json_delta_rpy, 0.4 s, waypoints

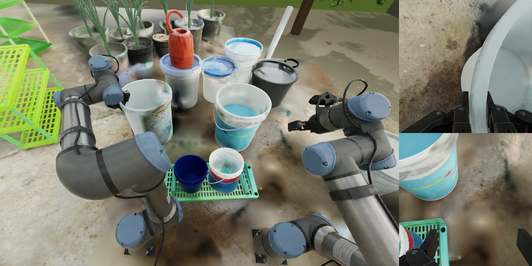R 375 -372 442, 50 0 -86, 0 -100 0, 88. L 571 497 338, 25 11 -96, 73 -68 12, 19. Camera -119 49 976, 64 1 -77, 5 -100 3

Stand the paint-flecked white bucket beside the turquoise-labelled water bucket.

{"left": {"position": {"x": 0.5, "y": 0.2, "z": 29.5}, "rotation": {"roll": 0.2, "pitch": -0.5, "yaw": 0.1}, "grip": 0.00}}
